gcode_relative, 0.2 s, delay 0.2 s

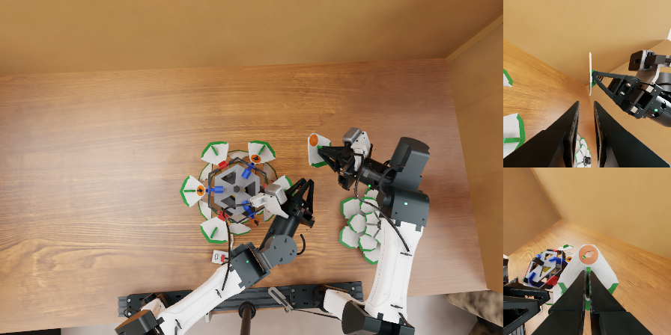R 401 -216 319, 53 73 -43, 69 -67 -29, 5. L 328 -167 298, 85 -51 -13, -23 -58 78, 19. Camera 271 -28 1115, 12 -2 -99, -4 -100 1

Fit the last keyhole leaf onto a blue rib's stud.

T1 G91 G1 X-0.5 Y0.8 Z0.2 A-0.1 B0.1 C0.0 S0.0
T2 G91 G1 X-1.6 Y0.8 Z0.5 A0.0 B0.3 C0.0 S19.3
